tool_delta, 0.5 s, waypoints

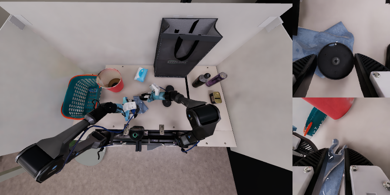R -36 637 196, -90 42 10, 39 67 63, 29. L -90 638 95, 51 86 9, 16 1 -99, 72. Camera 690, 0 96 28, 100 0 0

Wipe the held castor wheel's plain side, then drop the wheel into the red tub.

R490502503499496500498 L497505502497499499483
